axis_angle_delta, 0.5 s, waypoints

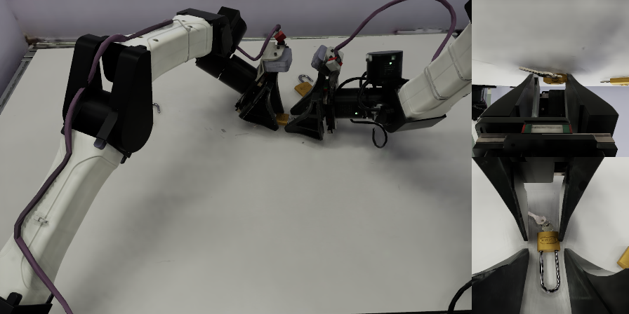R 432 -94 18, 31 92 -25, 95 -32 0, 44. L 439 -61 19, -28 -82 -49, 95 -32 0, 42. Camera -106 24 535, 65 0 -76, -2 -100 -2

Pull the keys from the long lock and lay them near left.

right position: 0.3 0.3 0.1; rotation: 0.24 -0.86 -0.45 0.7; gripper: 4.5
left position: 0.6 1.4 -0.1; rotation: 0.82 -0.35 0.44 3.4; gripper: 4.3
